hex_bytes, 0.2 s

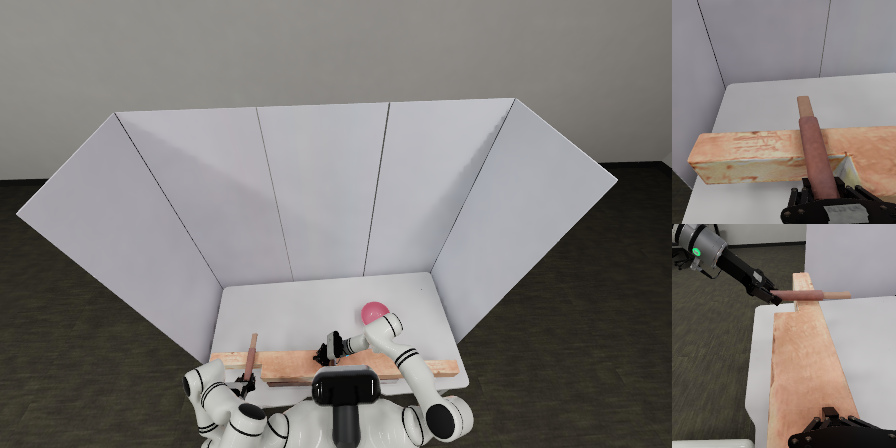R -78 1264 355, -72 70 -2, -3 0 100, 0. L -352 1262 281, -2 67 74, 100 0 3, 30. Camera 1421, 0 75 66, 100 -1 0

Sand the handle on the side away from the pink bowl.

800805800800800800FFF802764802800800800FFF
